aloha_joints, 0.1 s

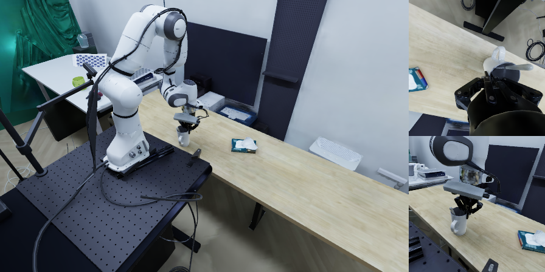R joints -12 38 8 -147 25 183 -49, 380 -45 112, -2 6 -100, -31 95 6, 6. Camera -485 -738 996, 64 42 -64, 55 -84 0
[-0.214, 0.655, 0.140, -2.566, 0.429, 3.202, -0.851, 0.07]

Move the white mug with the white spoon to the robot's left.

[-0.206, 0.635, 0.132, -2.571, 0.430, 3.186, -0.849, 0.00]
